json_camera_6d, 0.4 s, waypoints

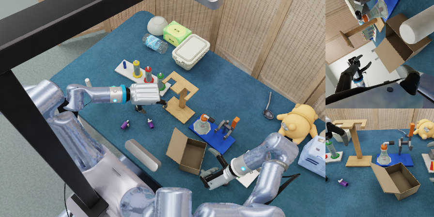R 160 192 1103, -53 -52 67, -23 85 48, 92, tips 5 47 132, 6 155 139, -7 87 84, -25 86 81, -44 91 80. L -32 2 1182, 26 53 81, 96 -25 -14, 72, tips -1 50 138, 0 140 146, 11 83 87, 29 84 82, 48 90 80. Camera 1196, 0 -51 -86
{"right": {"position": [0.160, 0.192, 1.103], "rotation": [0.817, -0.102, 0.567, -0.226, 0.849, 0.478], "gripper": 0.092, "thumb": [0.005, 0.047, 0.132], "index": [0.006, 0.155, 0.139], "middle": [-0.007, 0.087, 0.084], "ring": [-0.025, 0.086, 0.081], "little": [-0.044, 0.091, 0.080]}, "left": {"position": [-0.032, 0.002, 1.182], "rotation": [-0.129, -0.812, 0.569, 0.957, -0.253, -0.144], "gripper": 0.072, "thumb": [-0.001, 0.050, 0.138], "index": [0.000, 0.140, 0.146], "middle": [0.011, 0.083, 0.087], "ring": [0.029, 0.084, 0.082], "little": [0.048, 0.090, 0.080]}}

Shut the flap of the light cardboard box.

{"right": {"position": [0.147, 0.227, 1.106], "rotation": [0.761, 0.199, 0.617, -0.541, 0.720, 0.435], "gripper": 0.098, "thumb": [0.005, 0.048, 0.132], "index": [0.006, 0.155, 0.140], "middle": [-0.007, 0.087, 0.084], "ring": [-0.025, 0.086, 0.081], "little": [-0.044, 0.091, 0.080]}, "left": {"position": [0.043, 0.079, 1.148], "rotation": [0.186, -0.835, 0.518, 0.970, 0.071, -0.235], "gripper": 0.080, "thumb": [-0.001, 0.050, 0.138], "index": [0.000, 0.140, 0.146], "middle": [0.011, 0.083, 0.087], "ring": [0.029, 0.084, 0.082], "little": [0.048, 0.090, 0.080]}}
